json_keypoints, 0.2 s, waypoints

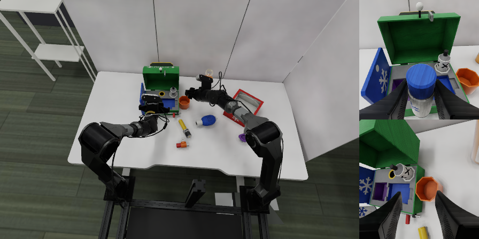R 459 12 147, 52 49 -70, 17 -86 -48, 47. L 395 181 152, 90 -1 -44, -2 -100 0, 34. Camera -136 40 961, 48 2 -88, 8 -100 2
{"right": {"points": [396.1, -47.5, 231.0, 453.0, 40.4, 163.4, 464.3, -17.4, 131.1]}, "left": {"points": [287.0, 183.2, 205.2, 394.3, 154.6, 152.4, 395.2, 208.2, 152.4]}}

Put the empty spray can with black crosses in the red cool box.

{"right": {"points": [407.0, -6.7, 208.3, 459.4, 81.8, 137.8, 494.3, 25.2, 125.3]}, "left": {"points": [286.5, 184.4, 206.5, 394.0, 172.9, 153.5, 394.2, 193.5, 153.3]}}
